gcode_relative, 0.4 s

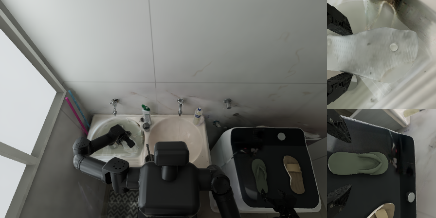R 26 -678 101, 79 0 -61, -1 -100 -1, 95. L 399 369 -20, 14 11 -98, -71 70 -2, 77. Camera -146 13 1398, 52 2 -86, 2 -100 -1

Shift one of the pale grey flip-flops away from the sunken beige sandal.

T2 G91 G1 X1.2 Y-25.4 Z-21.7 A0.2 B14.0 C-22.2 S37.5
